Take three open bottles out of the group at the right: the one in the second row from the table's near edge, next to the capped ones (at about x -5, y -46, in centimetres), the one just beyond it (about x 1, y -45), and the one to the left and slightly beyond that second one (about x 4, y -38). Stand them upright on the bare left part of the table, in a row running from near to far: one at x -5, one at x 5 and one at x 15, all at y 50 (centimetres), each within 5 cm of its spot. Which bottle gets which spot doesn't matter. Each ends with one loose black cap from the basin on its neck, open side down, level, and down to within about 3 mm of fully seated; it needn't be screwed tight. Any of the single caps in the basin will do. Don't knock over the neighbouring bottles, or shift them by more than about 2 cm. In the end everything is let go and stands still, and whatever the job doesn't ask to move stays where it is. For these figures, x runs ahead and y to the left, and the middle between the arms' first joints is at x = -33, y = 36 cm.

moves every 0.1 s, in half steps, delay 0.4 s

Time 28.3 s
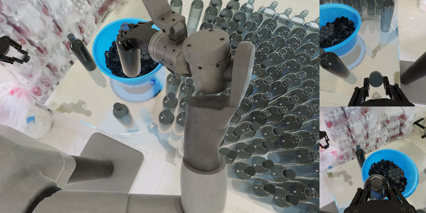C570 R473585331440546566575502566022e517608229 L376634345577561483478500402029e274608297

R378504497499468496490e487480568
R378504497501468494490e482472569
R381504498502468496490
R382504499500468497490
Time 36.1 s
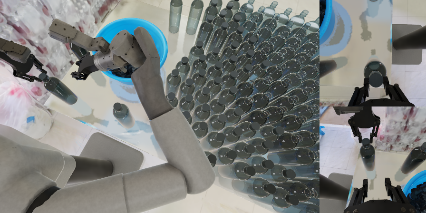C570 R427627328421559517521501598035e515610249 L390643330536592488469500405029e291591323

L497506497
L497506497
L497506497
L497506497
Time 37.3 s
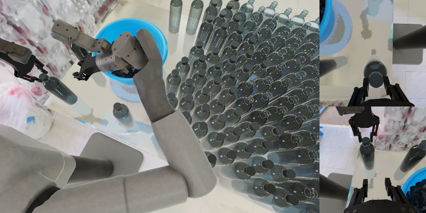C570 R430626328422559520525500597035e515609245 L390644331536593488469500405034e290589322

R639502476496542495500 L595468543495498481500e552462535
R640504475496542495500 L611494559495492478500
R642504473495542494500 L612520560493486482500
R642502473495542494500 L611530561494482484500
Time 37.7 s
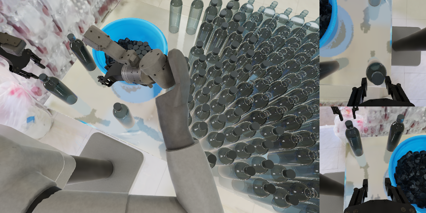C570 R454626324431563537547500588035e517605225 L394635332539591486469499405037e293586324

R640502465496542495500 L603544565497478490500
R637502459496542498500 L597556570496472495500
R634504448496540498500 L592564570496468498500
R633506444496540498500 L589568569497466500500
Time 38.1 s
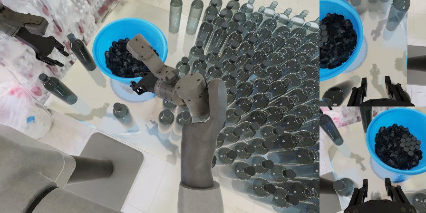C570 R482626319446566553570501571035e514601207 L416634343553584488476501403037e305583333

R628506435497540500500e459456441 L586570569498464501500
R626504429500540500500e457450445 L586570569498464501500
R624510418497540500500 L577566561498462501500
R619508414498540501500 L569564555498458504500
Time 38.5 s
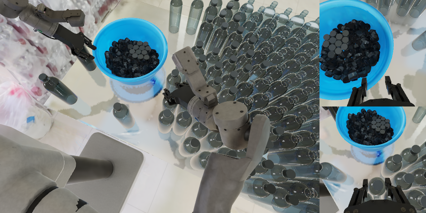C570 R506626312462568563586500551035e509597195 L434643357558581497495500400037e319587341

R614508408500538500500 L554556541497458505500e582526502
R608504405503536500500 L544550528497458505500e576522497
R604504400503536500500 L532546526498458507500
R605504397503536500500 L527546517495458507500
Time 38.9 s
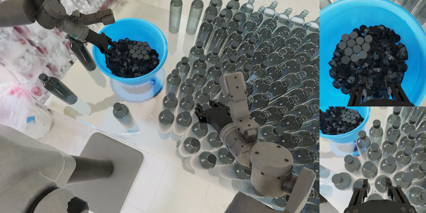C570 R531626298480568571597501526035e501589184 L451657372556582513523500403037e337595346

R605506397504538499500 L523540512494458505500
R606506399504540499500 L520538509494458505500
R604508400504544499500 L517534504494462505500e557550481
R607510401506548498500 L514530501494464505500e553556479
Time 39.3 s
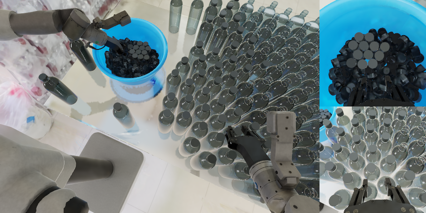C570 R556626277501566575600501498035e493586177 L460669380544585530556500417037e355601345

R598514405506548498500 L511520494493478501500
R592516410507548496500 L508508494497494500500
R581514422507546496500
R570516431506542498500 Le499520498
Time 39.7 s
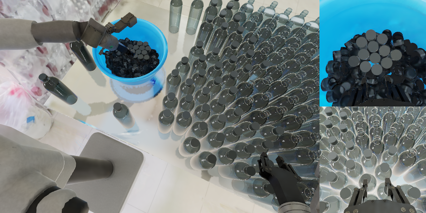C570 R577626257524562574595500469035e489586173 L463675382530587538578501437037e366607343

R556514446503534497500 Le499522498
R550514453503530497500e501530494 L502502493
R537510467503524497500e502528496
R528506477503518497500
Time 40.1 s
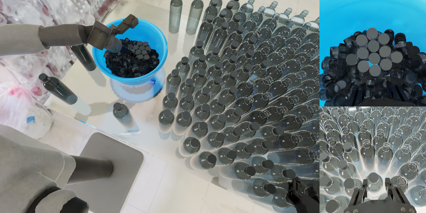C570 R596628240550557565579500439035e487590171 L464677382527588539581501442037e370611341

R512506490500508500500
R500506497
R499504498
R500504497
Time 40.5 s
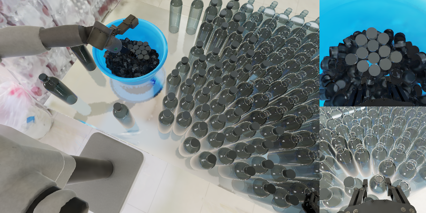C570 R606630231564554555565500424035e487594170 L464677381527588538581500442037e370613341

R500504497
hold
hold
hold
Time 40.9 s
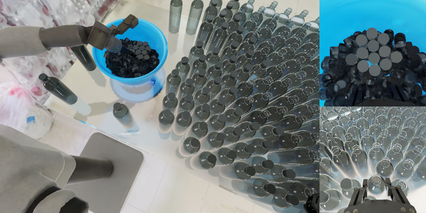C570 R607630231565554554564501423035e487595170 L464677381527588538581500442037e370614341

R507522505 L500512500
R515540511 L499524498
R517548514 L499536498
R517548512 L499538498
R515542508 L499532498
R511536507 L502524499e503522495
R508526506 L504514502e505518493
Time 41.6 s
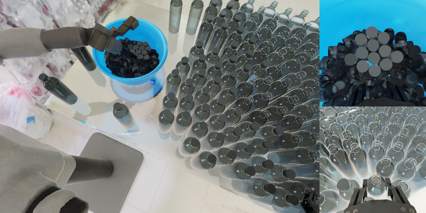C570 R608636232564555553564500423035e489596171 L464680381528588539581500442037e370615341

R507520505 L506510501
R504508502 L508504506
L509502508
L508500506
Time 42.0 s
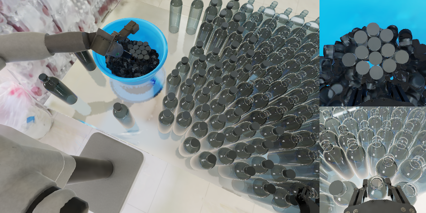C570 R611644234564555553564500423035e492597174 L464685382527588539581501442037e370618340

L506498508
L505498506
L503498503
hold
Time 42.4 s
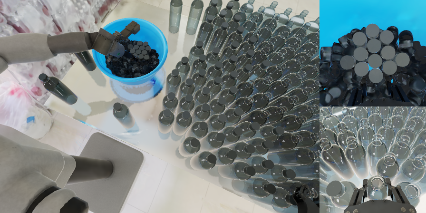C570 R611645235564555553564500423035e493598174 L465686383527588538581500442037e371619339

hold
R502500499500500500466 L502498499500500500476
R502500499500500500466 L502498499500500500476
R500500500500500500478 L502500499500500500484
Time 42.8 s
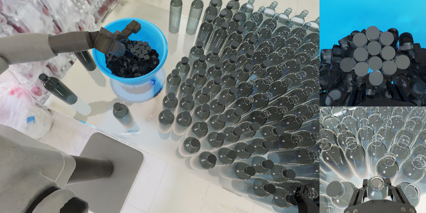C570 R611645235564555553564500423035e493598174 L466686384527588538581500442037e372619339

R500502500500500500479 L502500499500500500486
R500502500500500500479 L500500500500500500486
R500500500500500500479 L500500500499500498486
R500474500 L501474502500506500490
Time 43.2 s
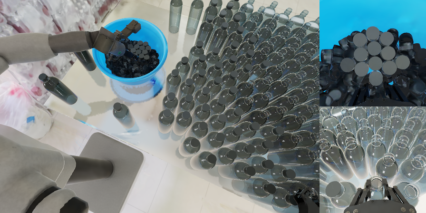C570 R612645234565555553563500423022e493598174 L466686384527588538581500442027e372619339

R500448500500496500490 L500448503502510499490
R501404504503492497490 L502430509503526495490
R505378503503494497490 L502432512505540493490
R507364502503494495490 L493432514508542494490
R504364505503492495490 L488434507508544494490
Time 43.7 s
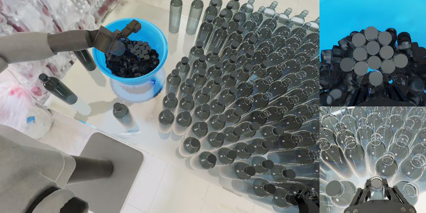C570 R611644234563556553564501423022e493597174 L466683383528588537580500440027e371617339

R504364505503492497490 L478432502505544493490
R504366505503492497490 L470430501503544495490
R504366505503492495490 L449426495503544495490
R504370502502492496490 L432422487503544497490
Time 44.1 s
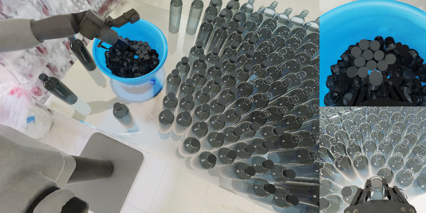C570 R611622234560556556568501426022e494593176 L466670385542585530559499420027e363610343

R486380512503488497490 L406428477503536500490e399422498
R467390520505484496490 L389432467501528502490e388426487
R431434536505478493490 L376442463503520503490
R406472547505474493490 L377448459501516504490
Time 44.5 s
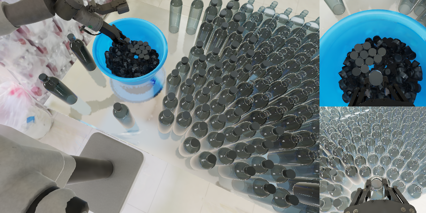C570 R611597234557556560572501431022e497586181 L459656383554583515529499404027e349600346

R392494564507468496490 L376452455501516504490
R393492565509468495490e475544461 L376450455501514504490
R399492569507468496490e485542473 L376454455501514502490e390476440
R401488577507468496490 L376458455502512496490e388492431
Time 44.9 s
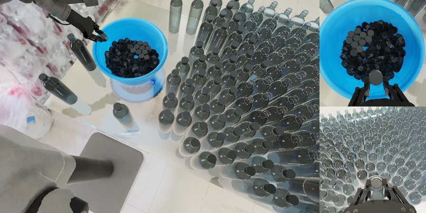C570 R601581240550553568580500440022e497579183 L437643375555584505510499400027e328588343

R405490579505468496490 L380472459501508489490
R409492581505468496490 L386484460499506480490
R411492584506468498490 L400498464500502474490
R409494588504468499490 L411506468499500470490
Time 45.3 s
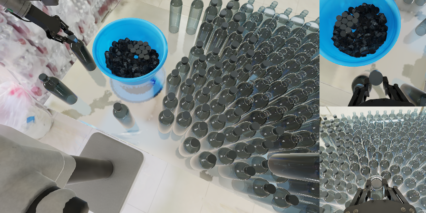C570 R583582252536550578590501457022e493586176 L415635367553585499500499400027e308583335

R408494587503468497490 L429512474499498470490
R410492585503468497490 L439516480498496473490
R410490585504468499490 L455516483498496478490
R410490585504468499490 L466516487497496481490
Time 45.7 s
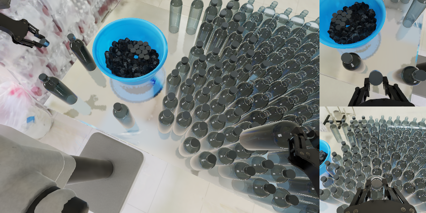C570 R563582270516548586598501481022e493589176 L389631358565576496495500400027e284595315

R410492585504468499490 L482510491500498490490
R410490585504470499490 L493506498
R408492584504468499490 L499502498
R406492584504468499490
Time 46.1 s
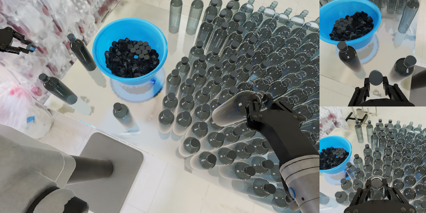C570 R545582288497547588600502503022e498591181 L378633355578562498497500400027e275608299

R405494579504468499490e541518568
R402492576504468499490e542530582
R401496572503470500490
R393490568503468500490
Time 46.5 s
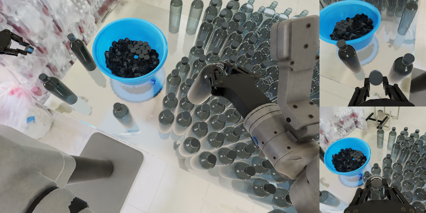C570 R529582303480545587598501521022e505594189 L377634354580560498497500400027e274611296

R389494561502468499490e526536600
R388494556503470500490e519530598
R384496552503470500490
R388500549502472499490
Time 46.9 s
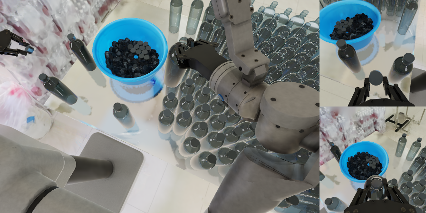C570 R508583321460545580590502544022e514600207 L376634354580560498497500400027e274611296

R384500542502472499490
R383502537500472497490e496490571
R383504532499474496490e494484565
R382504527501474494490
